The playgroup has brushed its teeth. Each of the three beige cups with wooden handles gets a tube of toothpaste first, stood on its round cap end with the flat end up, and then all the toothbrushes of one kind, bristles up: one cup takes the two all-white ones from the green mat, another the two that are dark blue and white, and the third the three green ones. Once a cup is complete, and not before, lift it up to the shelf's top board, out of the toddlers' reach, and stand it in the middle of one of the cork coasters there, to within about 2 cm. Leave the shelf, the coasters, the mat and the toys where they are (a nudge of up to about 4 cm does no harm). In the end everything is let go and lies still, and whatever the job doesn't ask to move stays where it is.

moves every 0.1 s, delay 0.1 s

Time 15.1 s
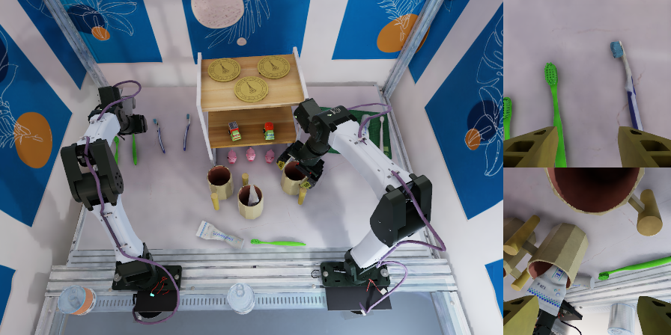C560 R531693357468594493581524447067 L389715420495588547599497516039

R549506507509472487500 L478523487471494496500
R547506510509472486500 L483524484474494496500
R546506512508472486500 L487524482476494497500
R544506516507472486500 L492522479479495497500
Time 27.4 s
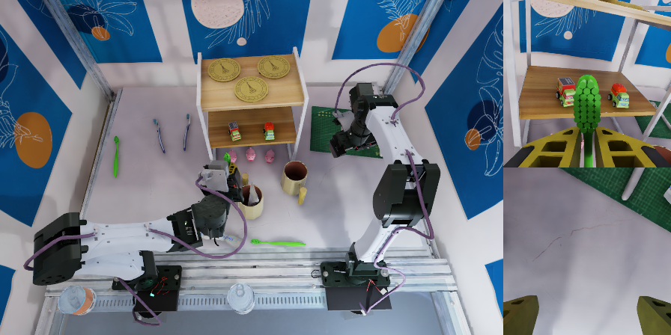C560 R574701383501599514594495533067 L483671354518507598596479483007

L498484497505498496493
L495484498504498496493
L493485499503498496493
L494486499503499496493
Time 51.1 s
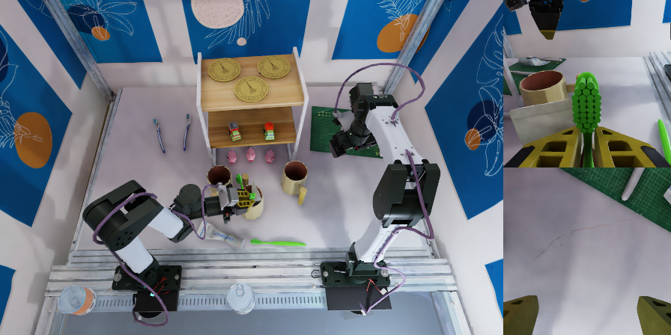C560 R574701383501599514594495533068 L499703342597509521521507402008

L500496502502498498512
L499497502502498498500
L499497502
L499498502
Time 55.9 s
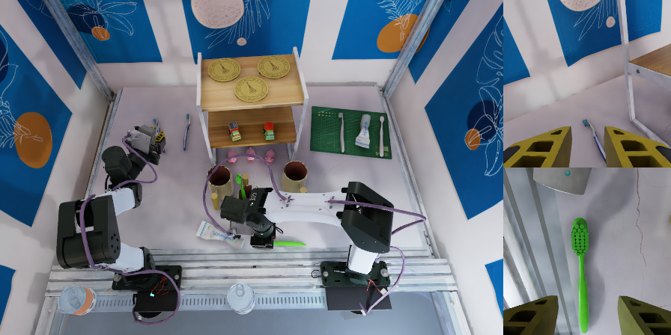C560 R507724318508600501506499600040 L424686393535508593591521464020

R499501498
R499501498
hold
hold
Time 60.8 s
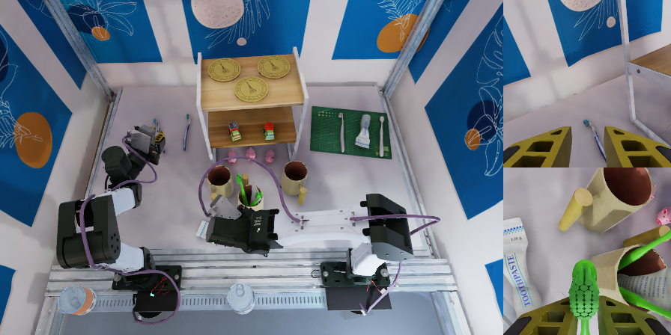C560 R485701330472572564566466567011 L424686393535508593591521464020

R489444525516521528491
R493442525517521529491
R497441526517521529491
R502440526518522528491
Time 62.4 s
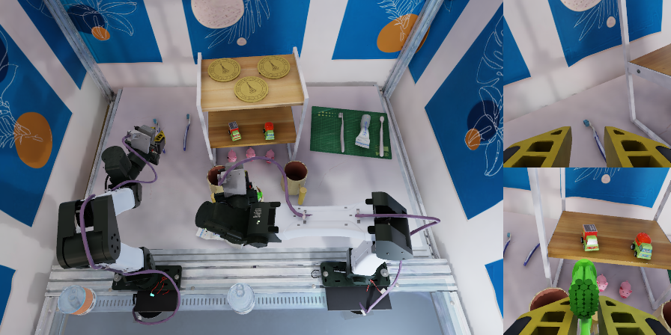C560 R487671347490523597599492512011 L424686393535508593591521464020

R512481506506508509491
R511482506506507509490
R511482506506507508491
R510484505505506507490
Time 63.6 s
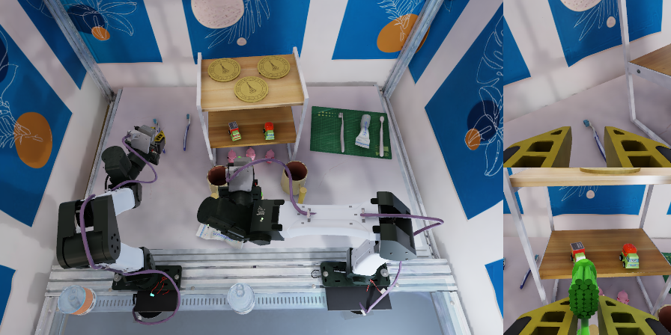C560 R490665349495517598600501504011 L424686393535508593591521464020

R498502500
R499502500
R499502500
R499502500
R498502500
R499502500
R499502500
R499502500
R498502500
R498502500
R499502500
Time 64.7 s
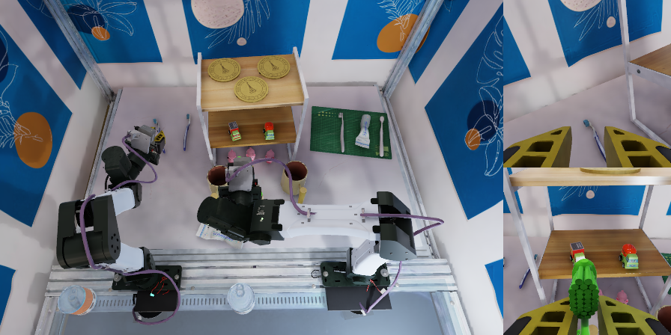C560 R490666349495517598600501505011 L424686393535508593591521464020

R498512501500500503490
R497522502501500506490
R499537501501500505490
R500547500500500503490
R499540500500501503490
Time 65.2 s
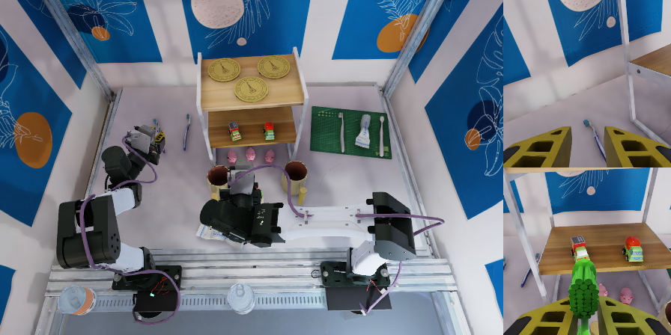C560 R490673349495516599600504505011 L424686393535508593591521464020

R496541499500500502490
R494548497
R495547496500500499490
R495559495498498494490
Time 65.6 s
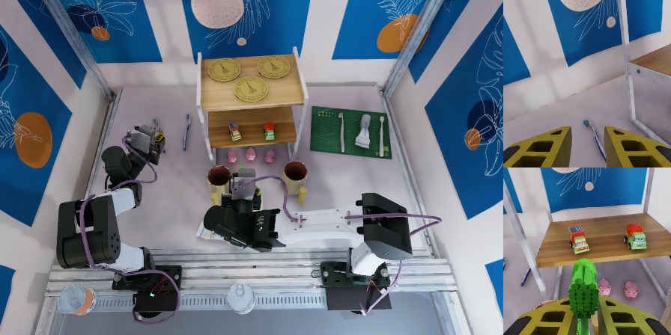C560 R490678350497511599599515501011 L424686393535508593591521464020

R496571495496497489491
R499577495494496485490
R500575494493494479490
R504576494492493473490
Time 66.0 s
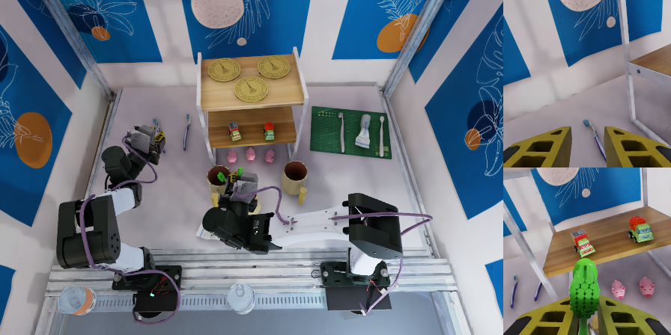C560 R488682350498509600596529499011 L424686393535508593591521464020

R508572493492493469490
R509570493492494467490
R511565494493494466514
R511564494493494465512
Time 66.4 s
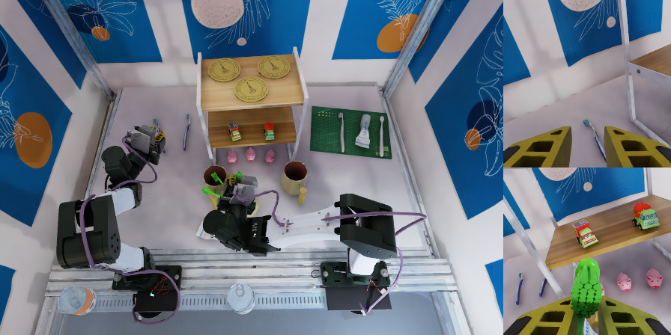C560 R487685350497509600595531500013 L424686393535508593591521464020

R511562494493494466509
R507538495495497478500
R505519496498498488500
R504516496498499491500
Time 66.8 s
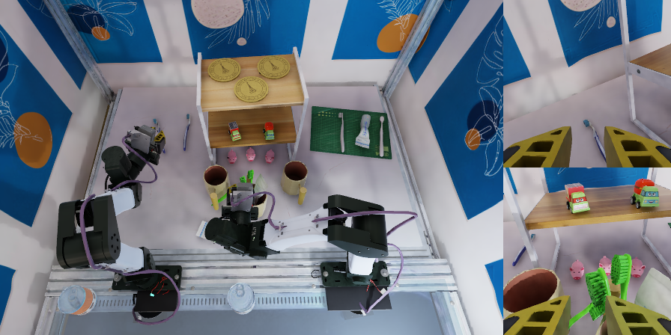C560 R489697349496516599600506503022 L424686393535508593591521464020

R504509488499499493500
R504502479499499495500
R502494474
R502485474
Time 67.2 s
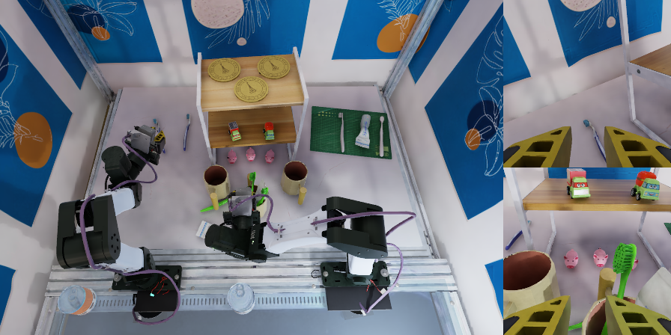C560 R489700344493519598600498507022 L424686393535508593591521464020

R508480473502498504500
R516479470504493504500
R524485476504490505540
R526483485504491508540
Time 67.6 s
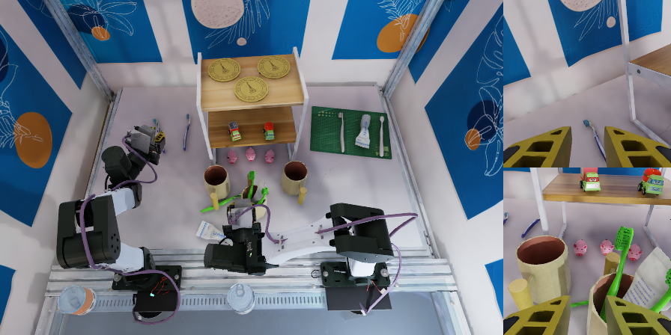C560 R494699334484520597599496517051 L424686393535508593591521464020

R517487495504493511540
R509493498503493512533
R505499498503492511522
R503499498503492512507
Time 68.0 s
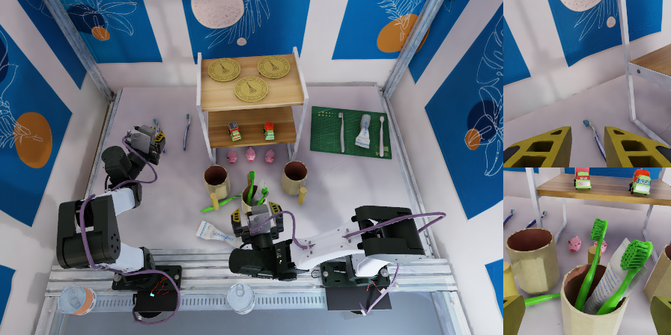C560 R500702334478518596597496523093 L424686393535508593591521464020

R501498498503493514500
R500498498504494515500
R500505495503494514500
R500514493503493512500
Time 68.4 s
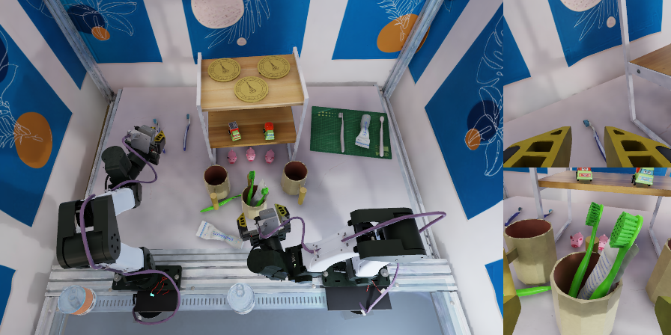C560 R504708333472514595596498529093 L424686393535508593591521464020

R498507493502494511500
R495505494500495511500
R492502495499496511500
R494508495498495508500
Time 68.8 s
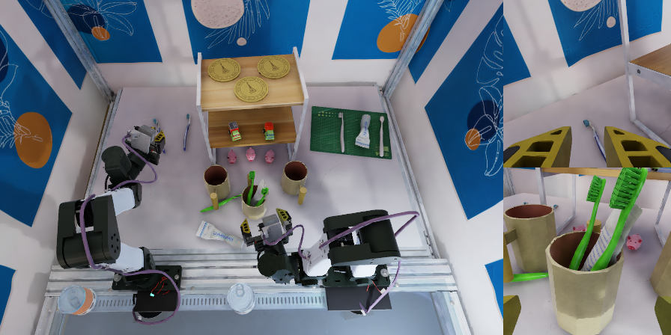C560 R504714332468512594594498533093 L424686393535508593591521464020

R496511495498495505500
R496507496498496505500
R494503498498497506500
R494502500498498505500
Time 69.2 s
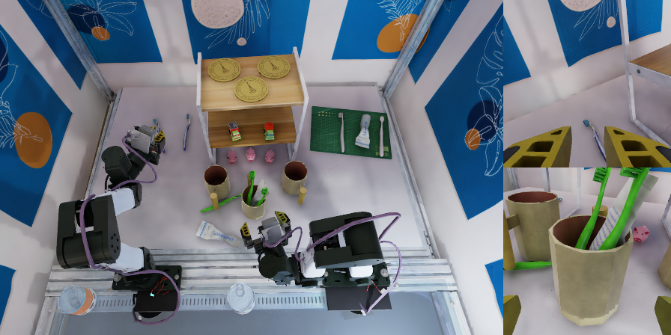C560 R504719331465514593593496536093 L424686393535508593591521464020

R495502501498498505500
R494503503498498505500
R494503503498499505500
R495500504498499505500
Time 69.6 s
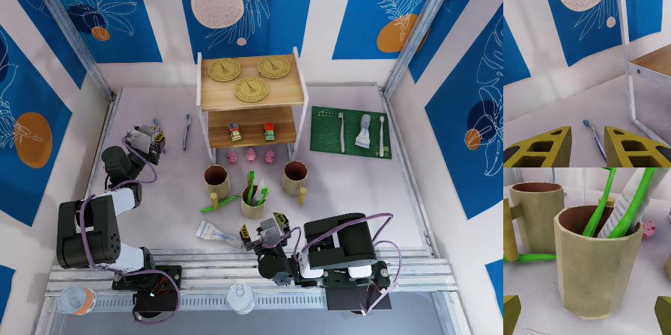C560 R503722331463516592592495538093 L424686393535508593591521464020

R495496503498500506500
R495495502499500507500
R495494501499500507500
R495494502499500507500
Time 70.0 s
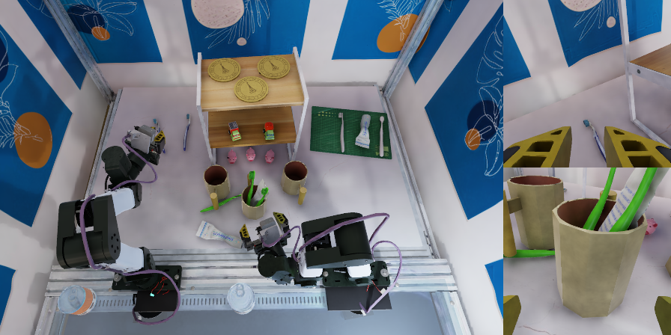C560 R503723332463517591592494538093 L424686393535508593591521464020

R495493502499500507500
R496494501499500506500
R496495500500500505500
R497496500500500503500
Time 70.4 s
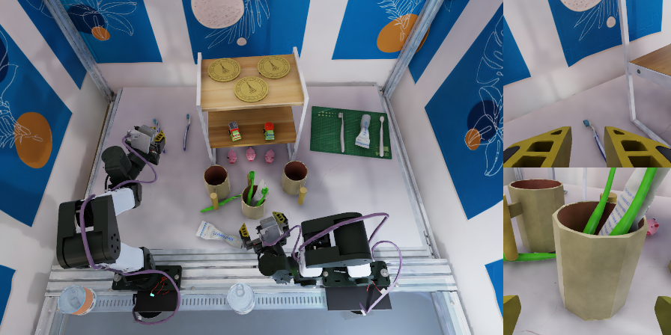C560 R503722332462516591592498538093 L424686393535508593591521464020

R498497500
hold
hold
hold
L508508490496504501511
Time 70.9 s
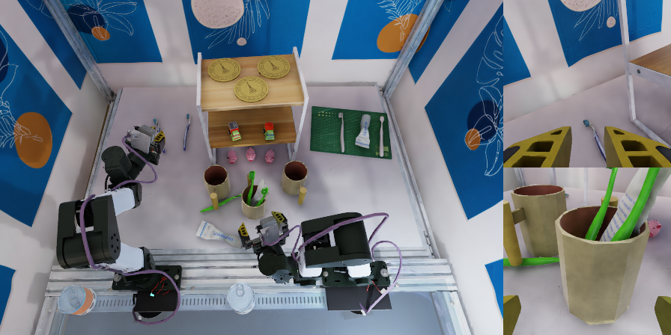C560 R502721332462515591592500538093 L424686393535508593591521464020

L516517479492507503511
L519522474490509504506
L525533467486512505500
L529542464483514506500
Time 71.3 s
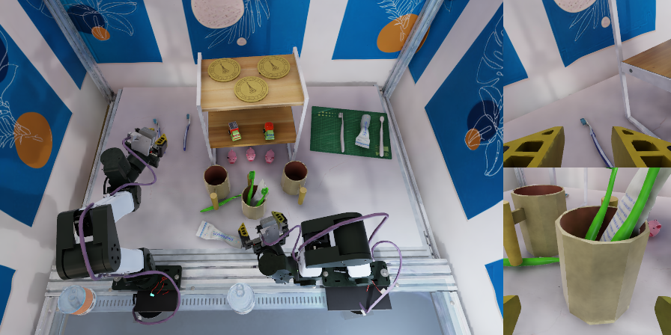C560 R502721332462515591592500538093 L426686389538511592589523461030

L531546462481514506500
L533547460481515506500
L533548459481516506500
L531549459480516505500
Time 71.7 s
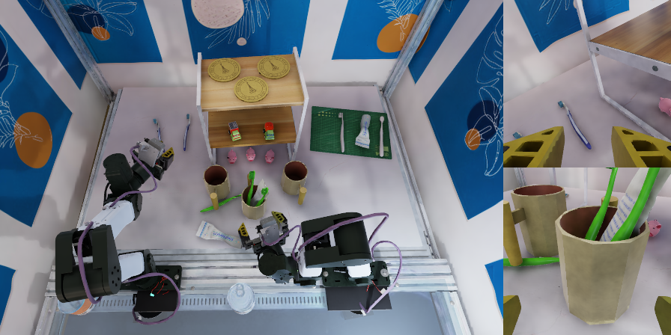C560 R502721332462515591592500538093 L433693380546524586583524449030

L530549457480516505500
L530548454480516505500
L530547453480516505500
L529546451480517505500
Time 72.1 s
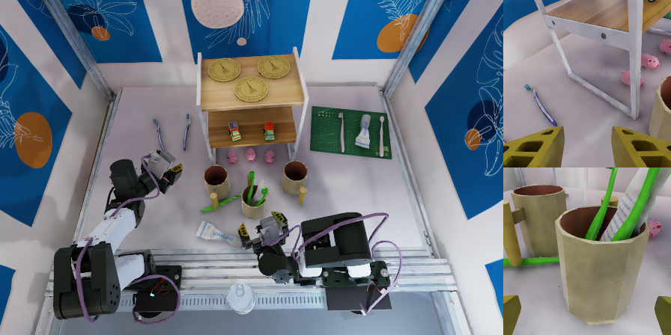C560 R502721332462515591592500538093 L440701371554537576575521437030

L528546450480517505500
L526545450480516505500
L525545450479516505500
L522543452480515505500
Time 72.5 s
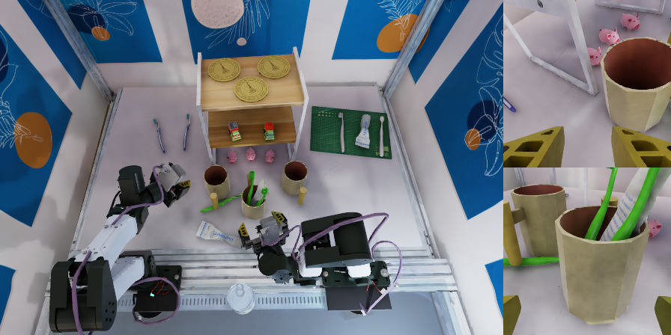C560 R502721332462516591592500538093 L446709361560550563565516426030

L519540455481514505500
L514534461484511504500
L512531467485510504500
L510529470486509504500
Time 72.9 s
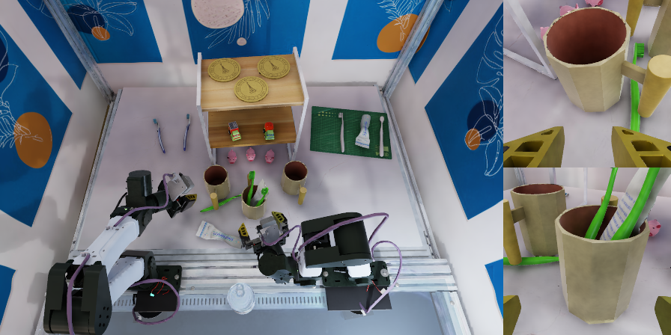C560 R502721332462516591592499538093 L451716353564559550556510417030

L510529473487509504500
L508528475487508504500
L506525478489507503500
L505523480490506503500
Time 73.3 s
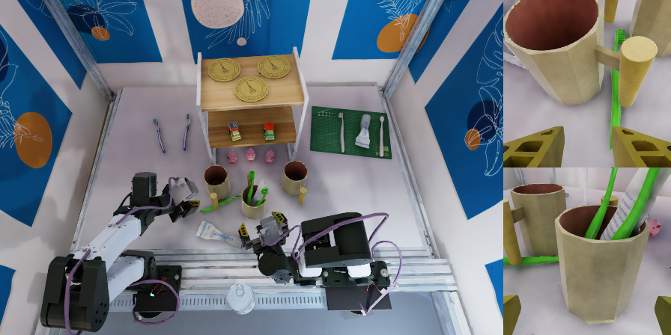C560 R502721332462516591592499538093 L453720350565563543551506414030

L506521482490506503500
L507522482490506503500
L506520484490506503500
L504516486492505503500
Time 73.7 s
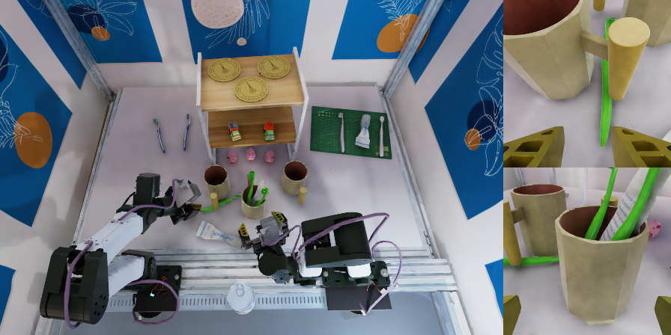C560 R502721332462516591592500538093 L454723348565566538548503413030

L503512488494504502500
L503508489495503501500
L503507489495503501500
L503507489495503501500
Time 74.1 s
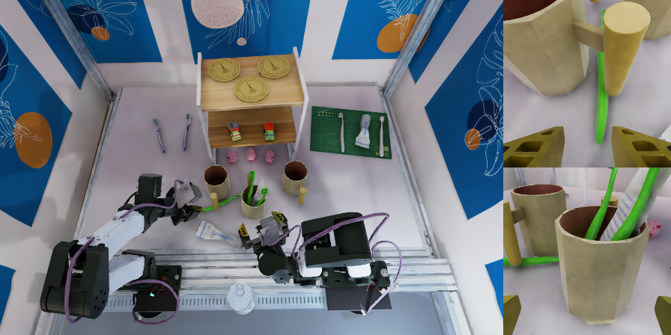C560 R502721332462516591592500538093 L454724348564567537548502412030

L503507489495503501500
L503507490496503501500
L501505493497502501500
L501504495
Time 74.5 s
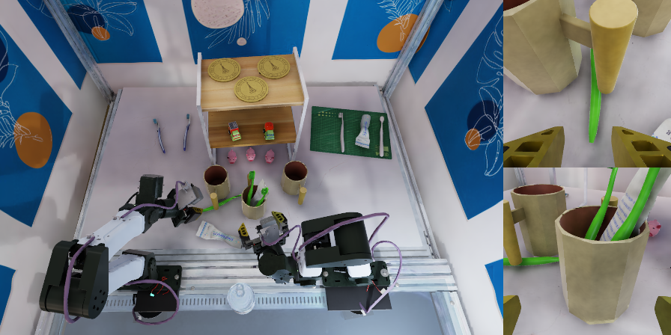C560 R502721332462516591592500538093 L455725346565569533546500411030

L500502497
L500501498
hold
hold
